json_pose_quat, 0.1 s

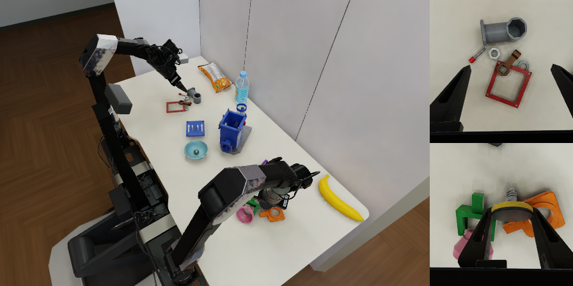R 345 -323 36, 11 19 -97, 61 -79 -9, 47. L 348 310 123, 53 -3 -85, -6 -100 0, 98. Camera -15 -563 831, 34 54 -77, 85 -53 0
{"right": {"position": [0.345, -0.323, 0.036], "rotation": [0.075, -0.942, -0.316, -0.084], "gripper": 0.047}, "left": {"position": [0.348, 0.310, 0.123], "rotation": [0.009, 0.961, -0.026, 0.275], "gripper": 0.098}}

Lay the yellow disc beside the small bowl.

{"right": {"rotation": [0.074, -0.942, -0.316, -0.082], "gripper": 0.004}, "left": {"rotation": [0.008, 0.961, -0.027, 0.276]}}
